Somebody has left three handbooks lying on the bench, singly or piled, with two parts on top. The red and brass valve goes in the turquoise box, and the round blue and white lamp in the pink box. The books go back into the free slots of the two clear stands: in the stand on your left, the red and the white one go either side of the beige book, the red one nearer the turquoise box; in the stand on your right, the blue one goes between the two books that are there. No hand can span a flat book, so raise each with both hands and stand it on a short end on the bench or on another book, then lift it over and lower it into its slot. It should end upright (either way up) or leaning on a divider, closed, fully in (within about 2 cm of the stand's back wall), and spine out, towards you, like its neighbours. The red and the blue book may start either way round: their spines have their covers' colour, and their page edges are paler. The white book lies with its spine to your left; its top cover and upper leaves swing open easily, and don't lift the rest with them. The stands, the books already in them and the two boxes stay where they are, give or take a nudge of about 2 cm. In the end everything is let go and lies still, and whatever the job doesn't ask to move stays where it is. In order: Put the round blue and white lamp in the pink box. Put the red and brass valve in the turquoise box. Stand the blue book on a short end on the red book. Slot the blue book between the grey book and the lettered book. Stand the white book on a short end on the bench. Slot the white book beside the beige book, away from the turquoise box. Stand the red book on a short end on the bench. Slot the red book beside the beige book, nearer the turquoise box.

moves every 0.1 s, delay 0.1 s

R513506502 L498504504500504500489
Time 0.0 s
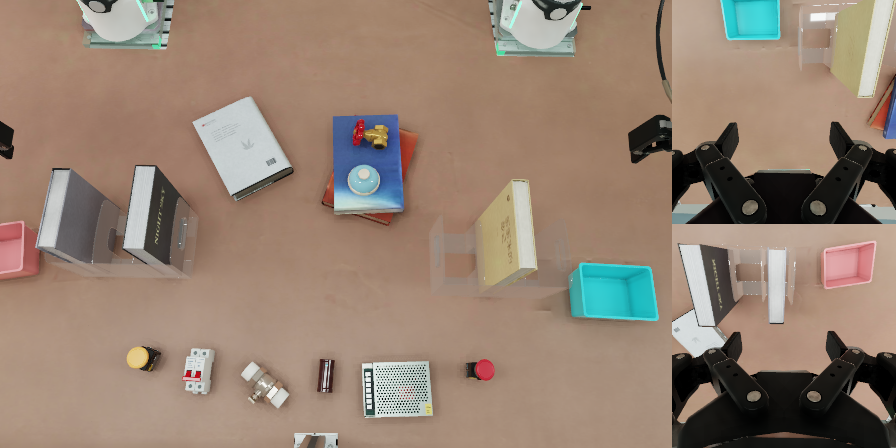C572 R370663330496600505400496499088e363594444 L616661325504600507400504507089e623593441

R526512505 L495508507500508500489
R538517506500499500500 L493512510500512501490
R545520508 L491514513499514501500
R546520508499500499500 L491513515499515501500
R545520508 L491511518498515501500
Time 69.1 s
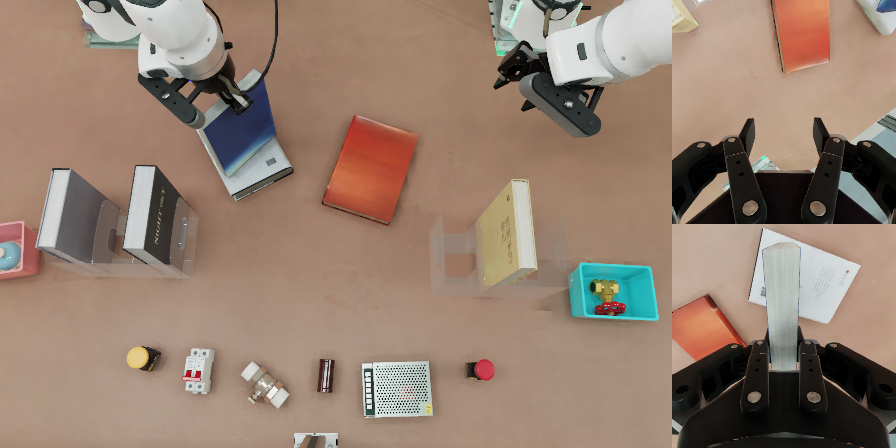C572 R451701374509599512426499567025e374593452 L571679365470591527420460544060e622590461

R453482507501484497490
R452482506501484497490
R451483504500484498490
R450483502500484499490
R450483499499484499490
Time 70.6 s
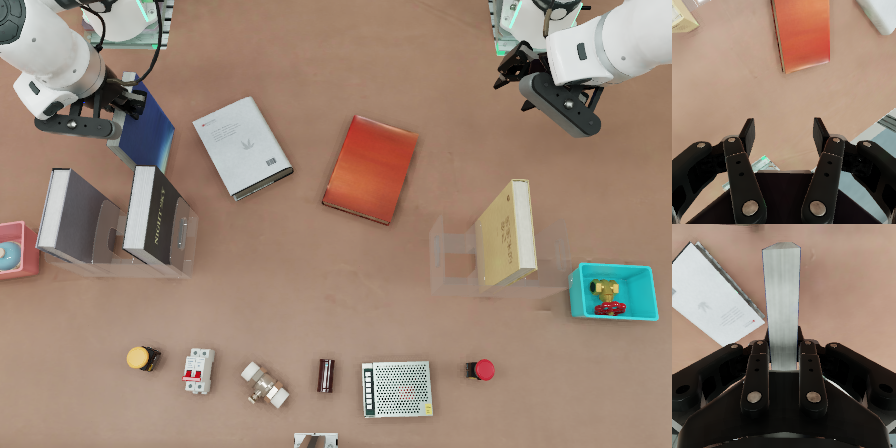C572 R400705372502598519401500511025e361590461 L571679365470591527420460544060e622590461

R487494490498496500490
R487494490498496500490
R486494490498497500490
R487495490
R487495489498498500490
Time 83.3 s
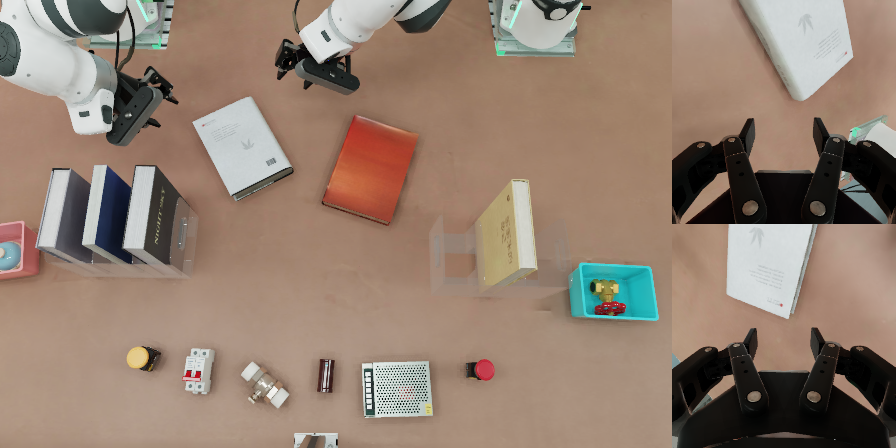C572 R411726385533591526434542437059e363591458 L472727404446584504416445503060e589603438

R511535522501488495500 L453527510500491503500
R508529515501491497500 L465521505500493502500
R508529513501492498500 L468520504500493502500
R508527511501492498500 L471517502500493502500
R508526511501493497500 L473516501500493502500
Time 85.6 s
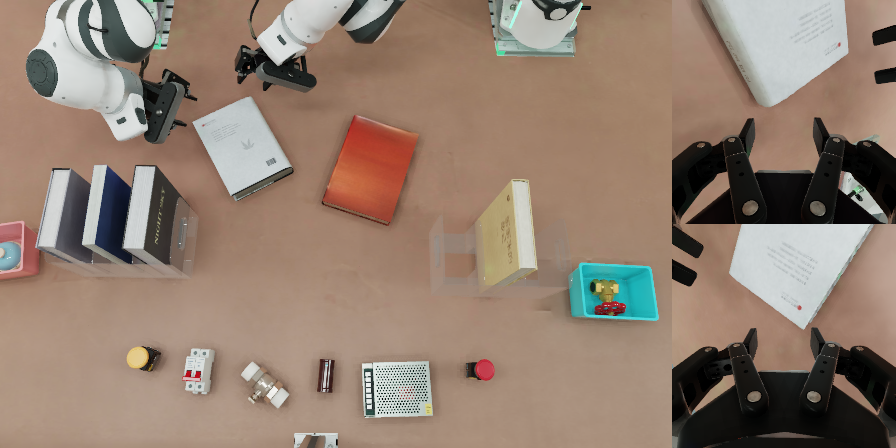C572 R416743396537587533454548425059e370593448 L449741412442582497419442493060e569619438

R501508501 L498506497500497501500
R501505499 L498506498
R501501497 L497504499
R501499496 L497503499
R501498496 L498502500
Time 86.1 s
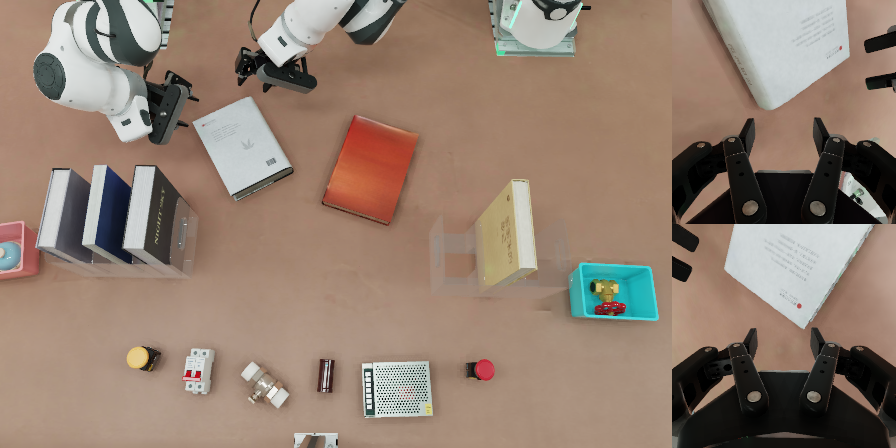C572 R416745397536587534454548425059e371594446 L449742411442581496419442492060e568620438

R501498496 L498502500
R501498497 L498502500
R501498497 L498502500
R501498497 L499502500
R501498497 L499502501
R501498497 L499502501
R501498497
R501499498
hold
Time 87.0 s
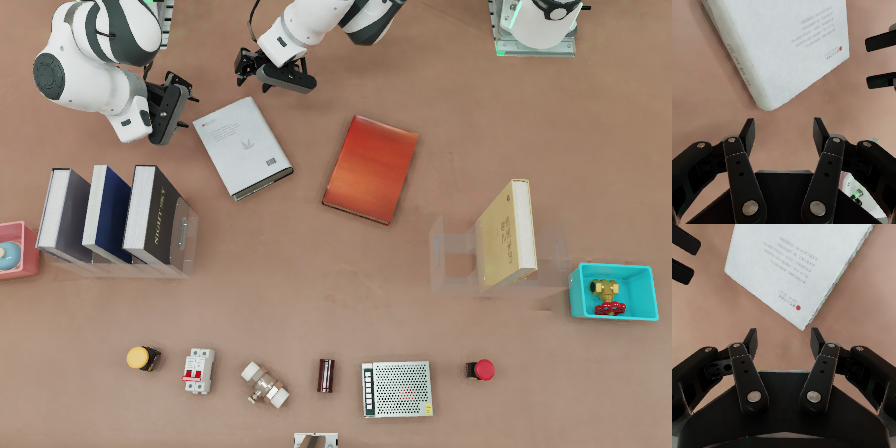C572 R417745396536587534454548425059e371594446 L449742411442581496419442491060e568620437

hold
hold
hold
hold
hold
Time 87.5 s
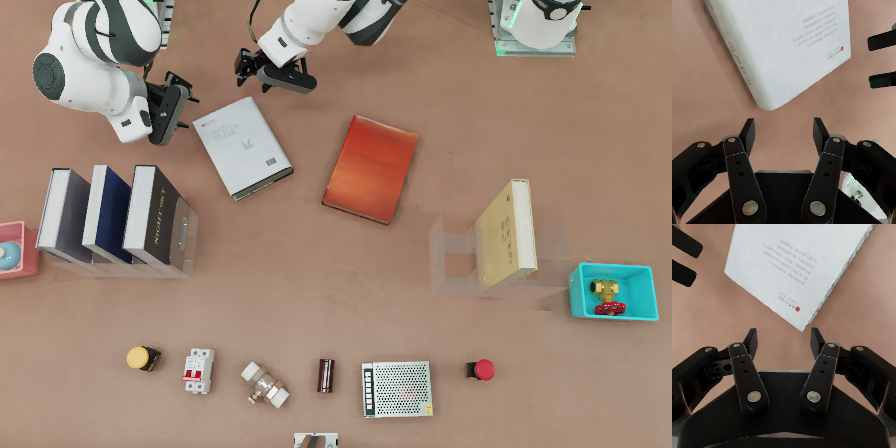C572 R417745396536587534454548425059e372594446 L449743411442581496419442490060e568621437

hold
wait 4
R503509501 L497509498
R505517502 L495516497
R506522503 L493522496
R504521501 L493519496
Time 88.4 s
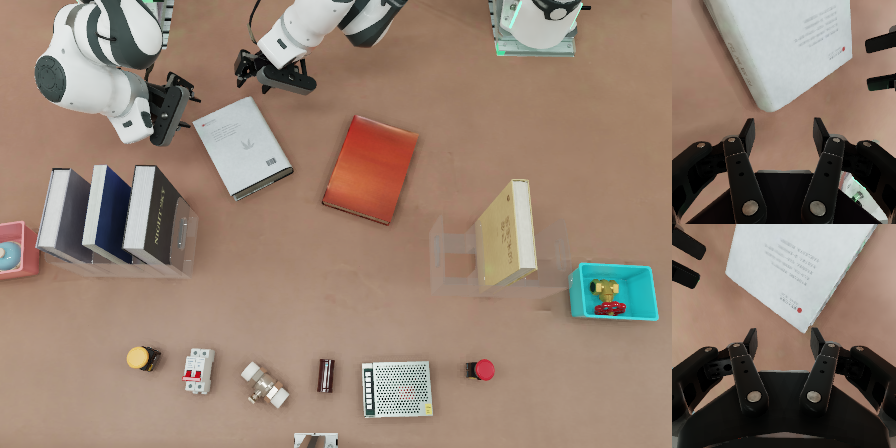C572 R418746397537586535454550426059e373595445 L448745411442581496419442490060e567622436

R504520500 L492518496
R504517499 L492515496
R504515499 L493512496
R504513499 L494511497
R503512499 L495510497
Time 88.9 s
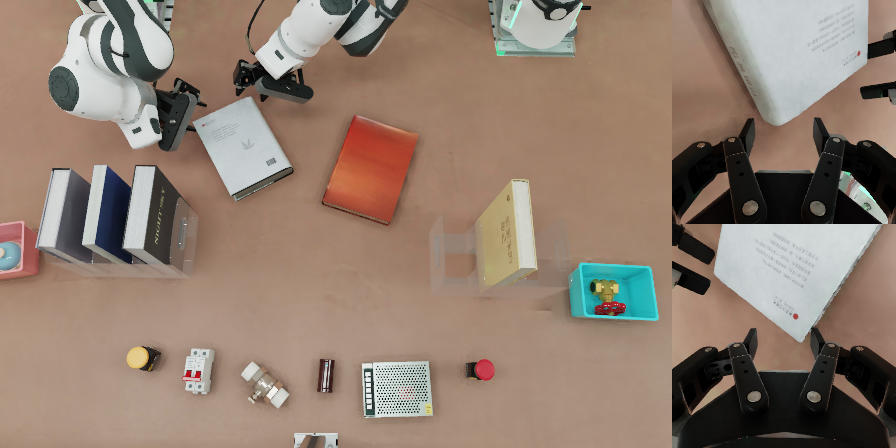C572 R419753398537586536454550427059e376597440 L447751410442581496419442490060e564627434

R503512499 L495510497
R503512499 L495510497
R502510499 L496508498
R501507499 L497505498
R501505499 L498503499
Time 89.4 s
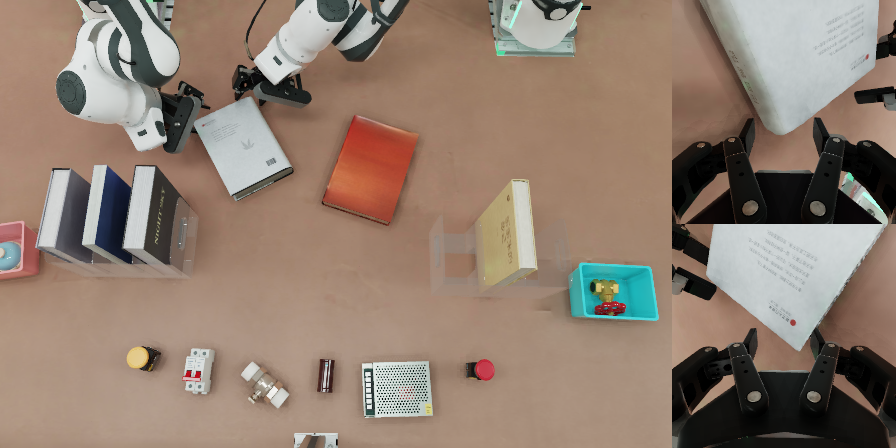C572 R420756398537586536454550427059e379598437 L445754410442581496419442489060e562630433

R500503498
R500502498
R500502498
R500502498
R500502498
hold
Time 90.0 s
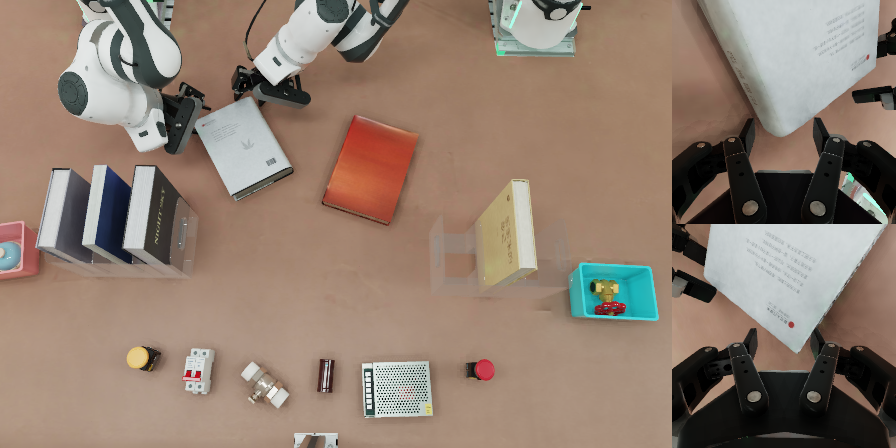C572 R420756398537586535454550426059e379599437 L445754409442581496420442489060e562630433

hold
R499501502
R498501502
R498500502
R498500502
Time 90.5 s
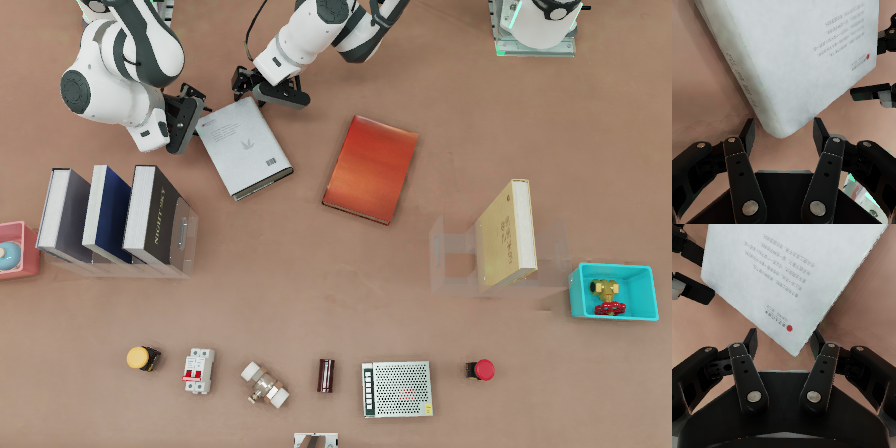C572 R421757397536587534454548425059e380599437 L445755409442581496419441491060e562631433

R498499502
R498499502
R501499503 L498499499
R503498505 L495499497
R505497506 L494498496
R505497507 L493498496
R505497507 L494498496
R506496509 L493497495
R510495512 L489495492
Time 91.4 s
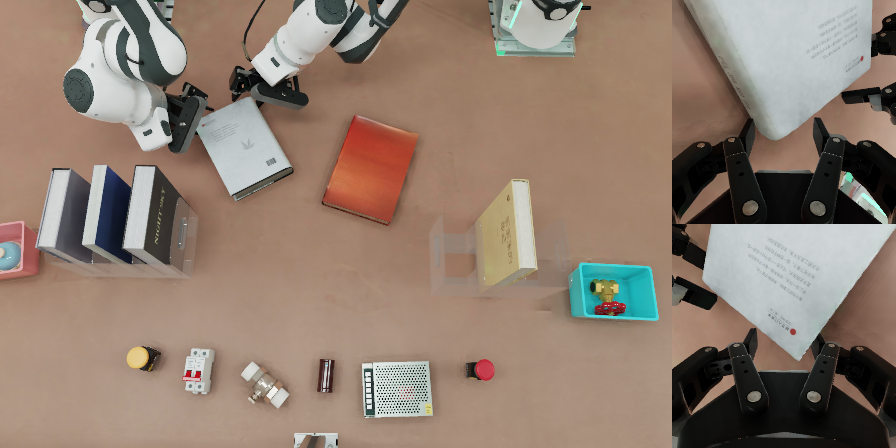C572 R422757398536587534455548425059e380599437 L444754409441581496420441491060e562631433

R515494516 L486492489
R518493519 L482489486
R500500500500500500500 L500500500
L500500500500500500500
L504502503
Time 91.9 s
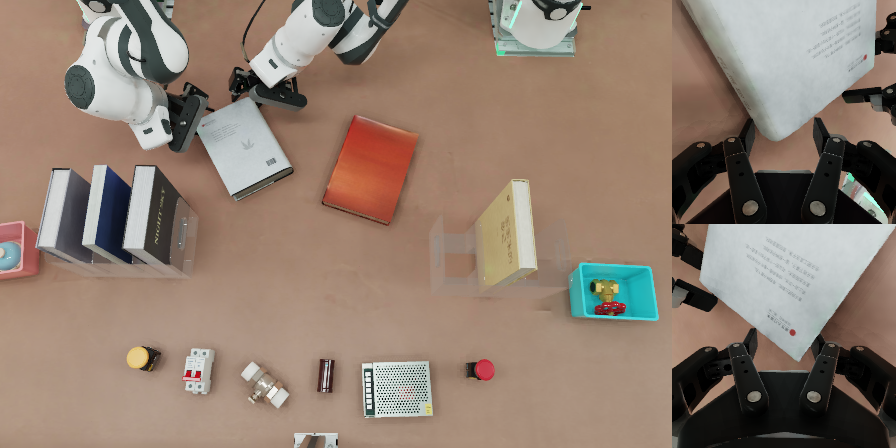C572 R422757397536588532454546424059e380599437 L444754409442581497419442491060e562631433

L504502503
L504502503
R507496508 L497496496
R515492515 L491489490
R520484519503500500500 L489479487
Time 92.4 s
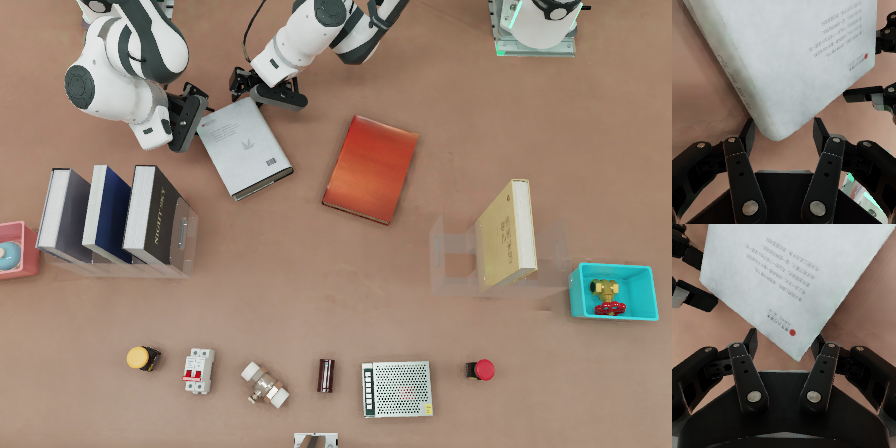C572 R422757397536588532454546424059e380599437 L444755409441581497420441491060e562631432

R526476522505500499500 L487470485500498500500
R526472522506499500500 L488465485501497502500
R526467521507498500500 L489461486501497504500
R526462521508497500500 L490455486502497506500
R527458522510497500500 L492451487504497506500
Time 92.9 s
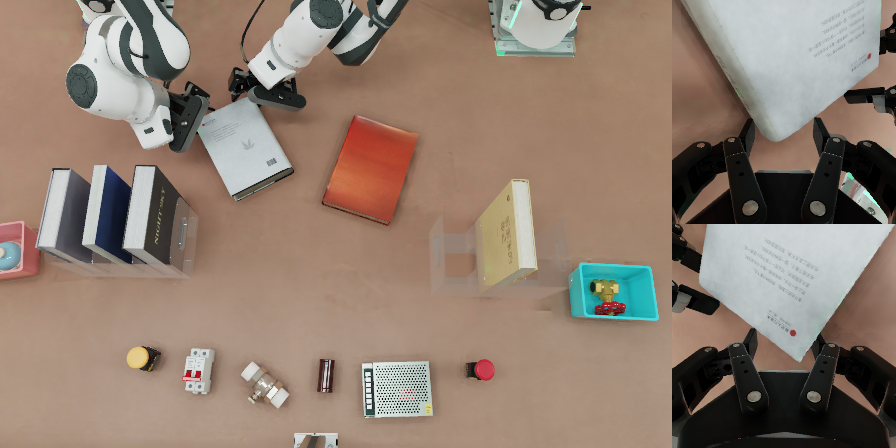C572 R422756397534588533451546426059e379598438 L444754409443582500418443490060e562630433

R527453522511497500500 L494447487505497507500
R528449521512498501500 L496443487505498508500
R528447520512498501500 L497442486505498509500
R528447520512498502500 L498441486505499509500
R528449519513497502500 L498442485505499509500
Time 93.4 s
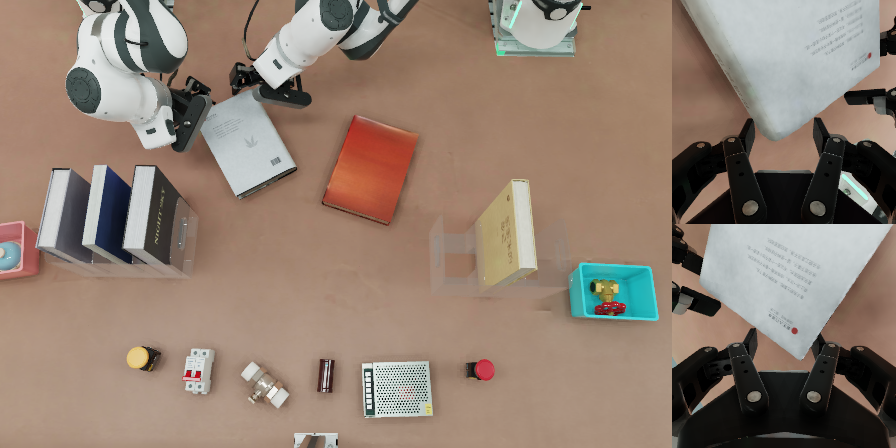C572 R425747397531586540449551430060e377597441 L446745409440580506421441483061e569625428

R529452518513497503500 L499444484505499508500
R530455515513497503500 L499445483506498508500
R530459513513498504500 L499446483506498508500
R531459511513498504500 L499447481506498509500
R532460510513498504500 L499449480505498509500
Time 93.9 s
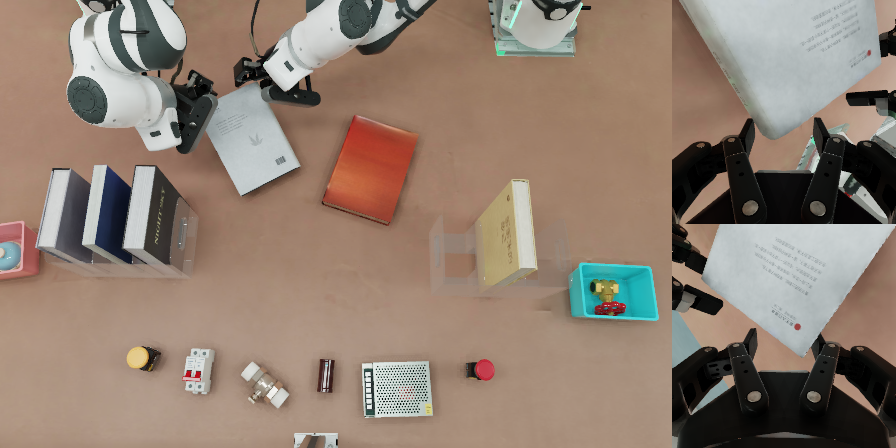C572 R428736396527583549447556436060e376596441 L449734407435575515424439476061e579620421

R533462507513498504500 L499451479505498509500
R534463506513498505500 L499452477505498508500
R533464503514498505500 L499453476506498508500
R534465500514498505500 L499453475506498508500
R534466497514498505500 L500453473506498509500
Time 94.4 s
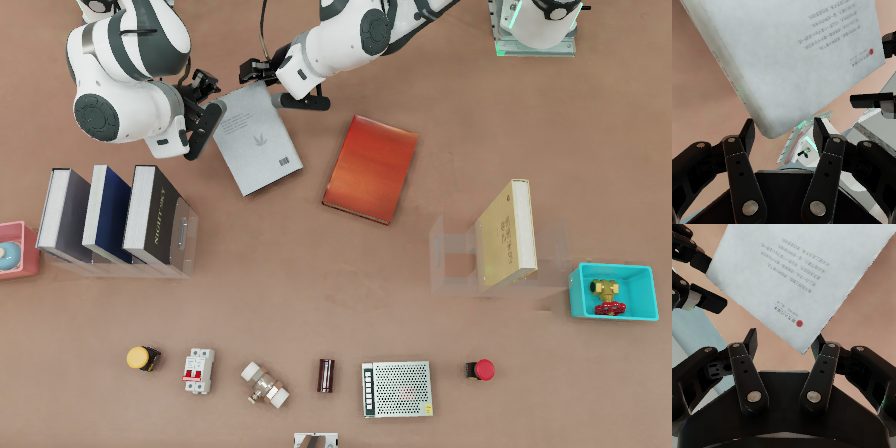C572 R432726392523578558444559442060e378598438 L453726404431569523428438470061e588617416

R534467495513499505500 L499453472506497509500
R535469493513499505500 L498453469506497509500
R536470492513499505500 L496453467506497508500
R536472491512499505500 L497455466505497508500
R536473489511499505500 L497456465505497508500
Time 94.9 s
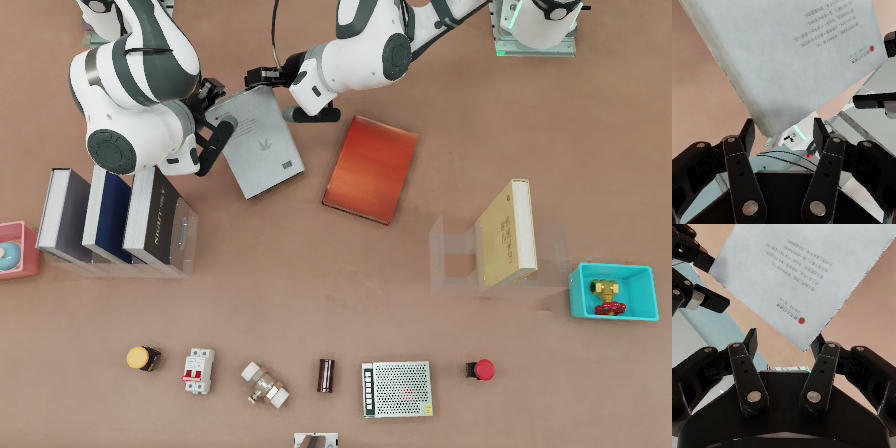C572 R437718385518572567441563449059e383603430 L458718397427562530432437463060e596615413

R536476490509500503500 L503460463503496507500
R535477490507500502500 L508465461501496506500
R535479490505500501500 L509468461499496505500
R535480489504500501500 L508471463499497504500
R535481487504500500500 L507475465498497503500
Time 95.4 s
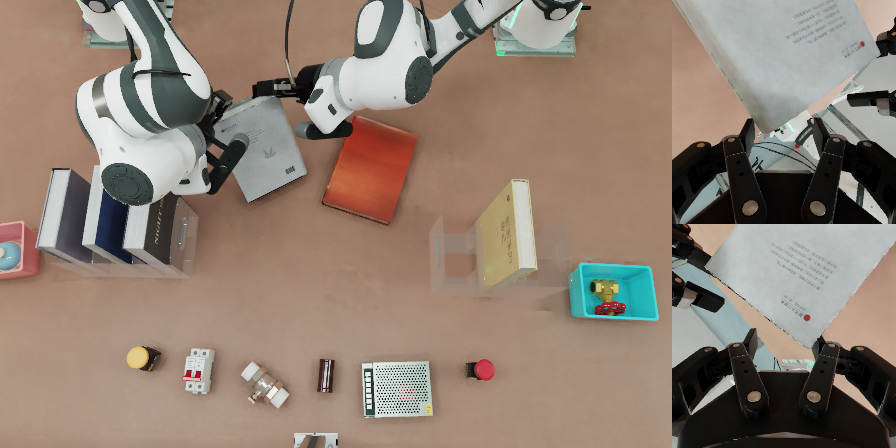C572 R442713377515569571440563452059e387610422 L463711388425557532434436460060e602614412

R534483486504501500500 L507477466498497502500
R533485485504501500500 L507480466498497502500
R533487484504501500500 L508482466498498501500
R533489482503501500500 L509485467497498501500
R532490481503502500500 L509488468497499501500
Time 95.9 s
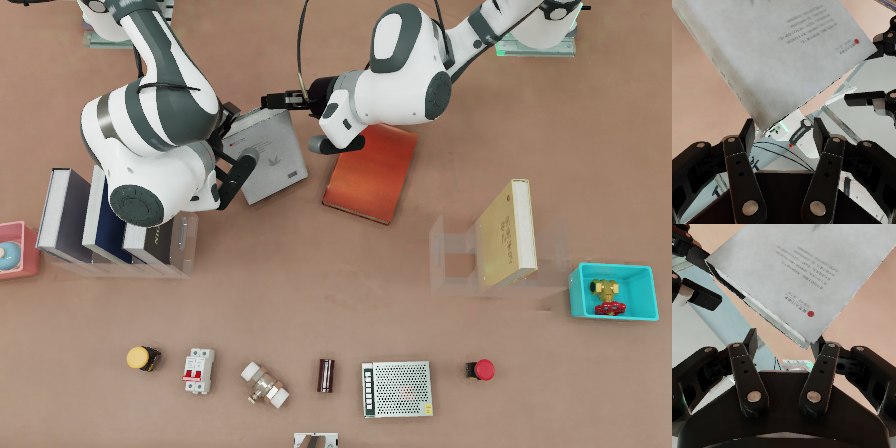C572 R446710369514568572440564451059e390616416 L468708379423555532436435458060e605612412

R528492488503502501500 L506490474497499500500
R527493489503502501500 L505492477
R525494491503502501500 L504494479
R524495491503502500500 L503495481
R523495492503503500500 L503496482
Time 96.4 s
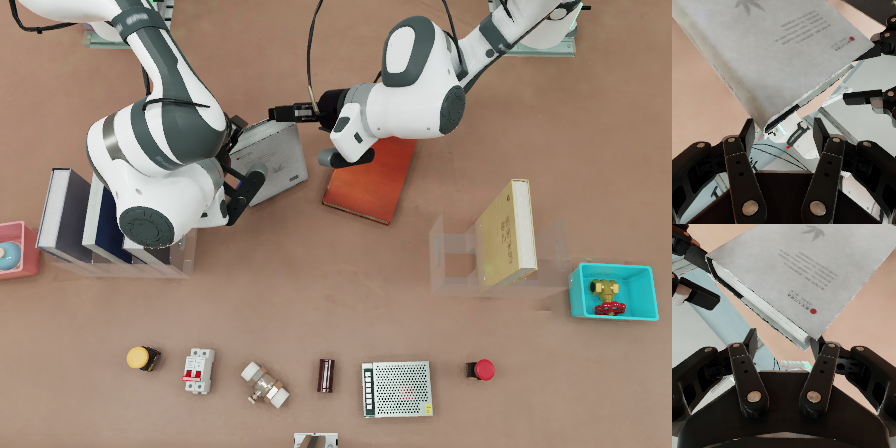C572 R450709362514568572440564451059e392624410 L472707372422555531437435458060e607612411

R522495494503503500500 L503497483
R521496495503503501500 L503497485
R519496497503503501500 L502498487
R518496498503503501500 L502498488
R517496498503503501500 L502498489
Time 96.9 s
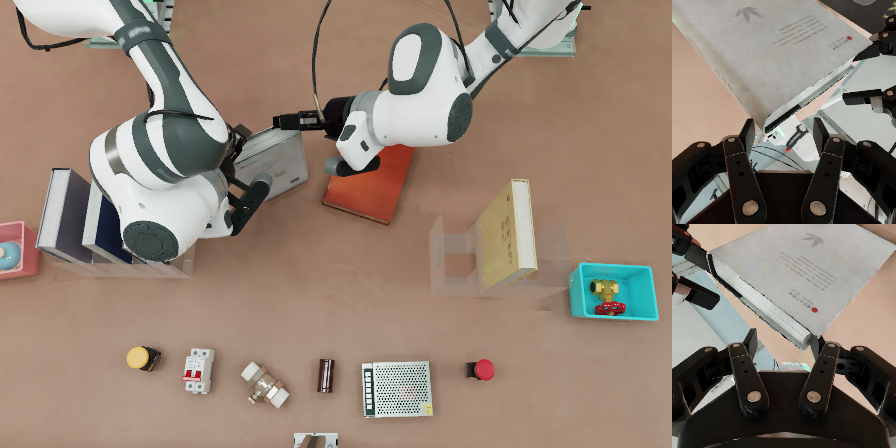C572 R452709358514568572441564451059e393629407 L474707368422555530437434458060e608613411

R516496500502502501500 L501498491
R515496503502502501500 L500498494
R514496504502503502500 L499498495
R514496504502503502500 L499498495
R514496504502503502500 L499498495
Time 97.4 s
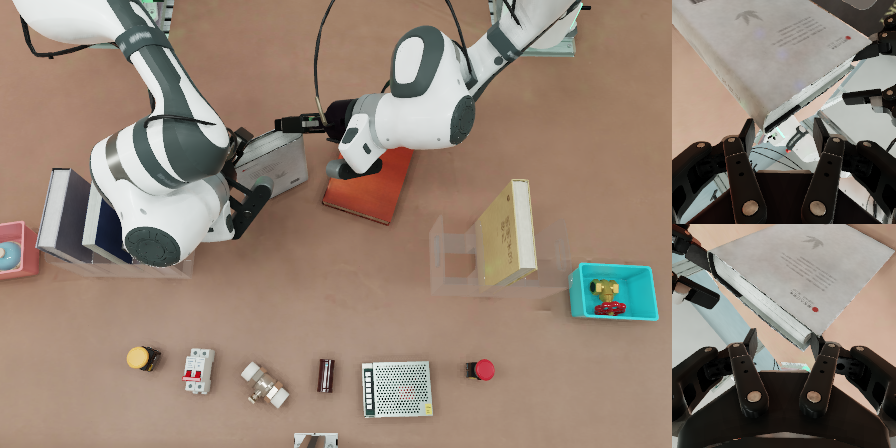C572 R452709356514567572441565452059e393631406 L475707367422555529437434458060e608613410

R514496504502503502500 L499498495
R514496504502503501500 L499498495
R514496504502503501500 L499498495
R514496504502503501500 L499498495
R514496504502503501500 L499498495
R514496504502503501500 L498498496
R513496505502503502500 L498499497
R513496505502503502500 L497499498
R513496505502502501500 L497499498
R513496505 L496499499
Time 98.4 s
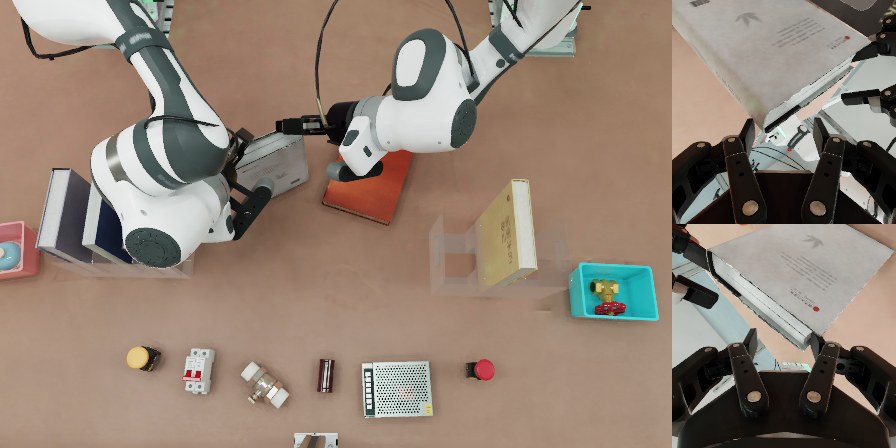C572 R453709356515567573440564452059e393631405 L475707366423556530437434459060e608613410

R513496505 L496499499
R512496505 L496499499
R506495502 L502498502
R500495499 L507498505
R491494494 L516497510
R481493489 L524496515
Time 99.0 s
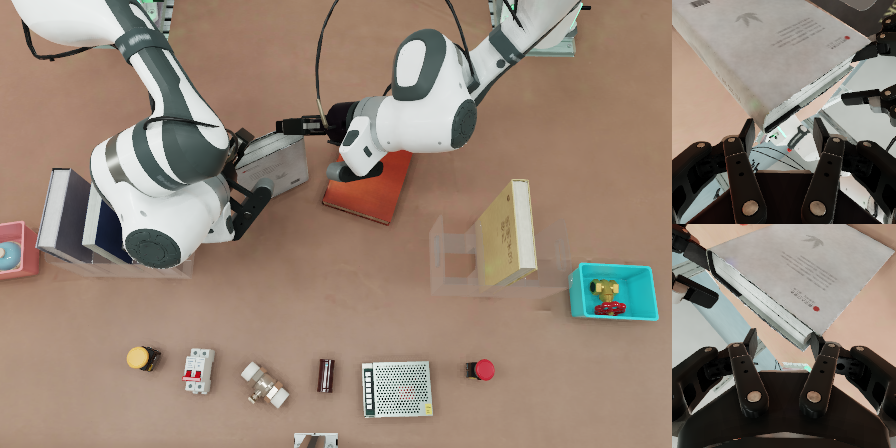C572 R453709356515567573440565453059e393632405 L475707366423556530437434460060e608612411

R476483488500501501500 L524486515498501499500
R472472487498501501500 L523477518497503497500
R465471488493500501500 L516478518493509494522
R458472491489499501500 L510483517488514492522
R450475494486498501500 L505491514485518489521
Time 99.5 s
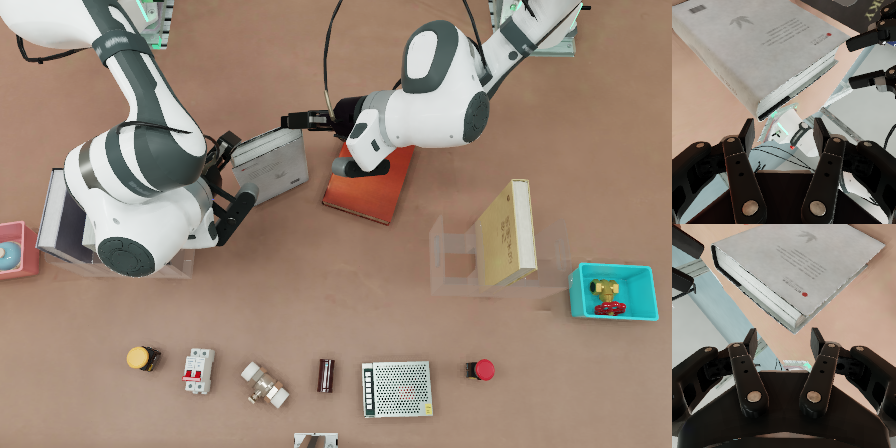C572 R448704352518567572441566453059e390630405 L478701365424557530435431467067e610609414

R443479497483497502500 L500495509485518489508
R440482501483497503500 L497497506485519489500
R438483503483497503500 L495497505485519489500
R438484505483498503500 L495500504485519489500
R437485505483498502500 L493502502485519489500
